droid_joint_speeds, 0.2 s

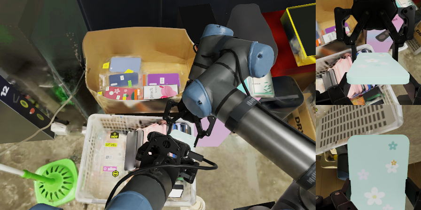R joints -56 -91 -97 -113 137 55, 291 -43 1084, -70 41 -59, -55 -83 7, 76. L joints -118 -53 -125 -54 83 1, 254 -14 1134, 50 -40 -77, -56 -83 7, 76. Camera 110 58 1762, 40 -7 -91, -17 -98 0

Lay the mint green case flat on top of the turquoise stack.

[0.00, 0.00, 0.00, 0.00, 0.00, 0.00, 0.60, 0.00, 0.00, 0.00, 0.00, 0.00, -0.01, 0.00]
